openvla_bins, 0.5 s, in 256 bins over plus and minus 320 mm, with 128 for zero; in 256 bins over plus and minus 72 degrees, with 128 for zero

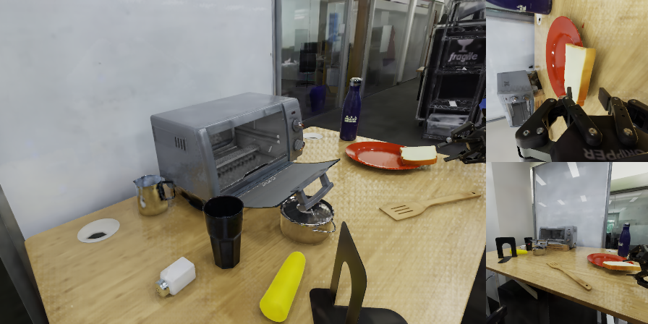R 662 -32 889, -80 35 48, 49 85 19, 50. Camera 411, -3 -91 -41

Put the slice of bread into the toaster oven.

116 130 134 128 128 128 144
